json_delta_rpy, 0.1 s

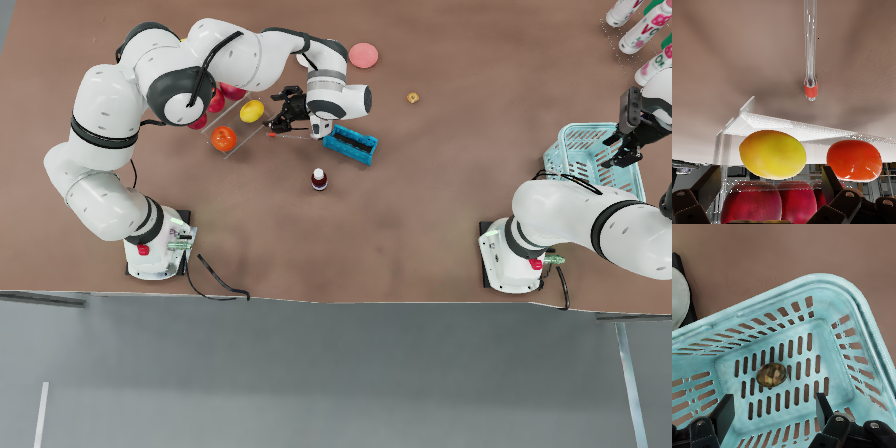R 221 -740 172, -9 20 -98, 95 -27 -15, 72. L 370 215 83, 17 85 -50, -98 20 0, 87. Camera -280 -21 1177, 26 1 -96, 4 -100 0

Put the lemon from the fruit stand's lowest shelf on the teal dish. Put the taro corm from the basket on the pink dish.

{"right": {"position": {"x": -3.6, "y": -2.8, "z": -3.7}, "rotation": {"roll": 0.1, "pitch": 0.0, "yaw": 0.9}}, "left": {"position": {"x": 0.3, "y": 0.6, "z": 0.4}}}
